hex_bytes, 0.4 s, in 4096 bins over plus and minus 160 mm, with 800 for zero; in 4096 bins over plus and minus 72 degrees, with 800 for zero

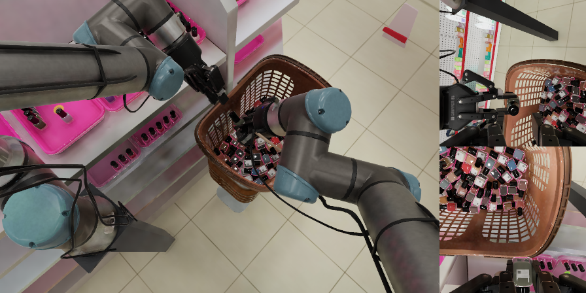R 56 676 313, -40 86 31, -60 0 -80, 25. L -7 616 358, 56 71 -43, -57 70 43, 38. Camera 750, -1 94 35, 100 1 0

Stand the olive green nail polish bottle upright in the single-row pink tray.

8017FC7FE800800800FFD7FD7FA81C800800800901
